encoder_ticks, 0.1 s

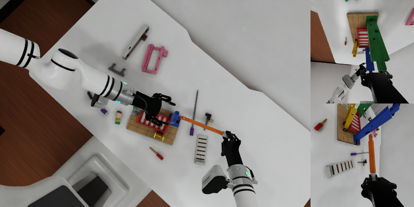R joints 36 88 27 40 -6 25 -182, 481 -219 94, 56 45 -69, 68 23 70, 19. L joints -55 -81 -5 -78 -51 -17 -21, 385 -8 193, 32 -77 -55, 92 39 -1, 61. Camera 319 -14 843, 9 9 -99, 68 -73 0
2458,3048,2351,2504,1982,2329,-23,19,1424,1132,1990,1155,1468,1855,1809,61

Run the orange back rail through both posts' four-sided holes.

2458,3057,2358,2488,1973,2337,-47,0,1424,1132,1990,1155,1469,1855,1809,62
